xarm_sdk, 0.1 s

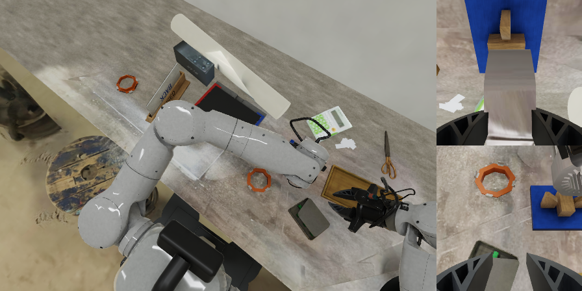R 401 -272 206, 1 58 -82, 100 -2 0, 29. L 501 -114 171, 51 -2 -86, 3 100 -1, 37. Camera 119 -26 954, 28 20 -94, 57 -82 0
right.set_servo_cartesian([400.8, -272.2, 206.0, 180.0, -35.4, 88.8])
right.set_gripper_position(278)
left.set_servo_cartesian([501.2, -114.2, 170.7, -179.3, 30.9, 178.8])
left.set_gripper_position(354)

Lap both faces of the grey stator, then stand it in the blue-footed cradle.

right.set_servo_cartesian([400.7, -272.0, 206.0, 180.0, -35.3, 88.7])
right.set_gripper_position(282)
left.set_servo_cartesian([502.6, -118.8, 172.5, -179.7, 31.6, 179.0])
left.set_gripper_position(0)
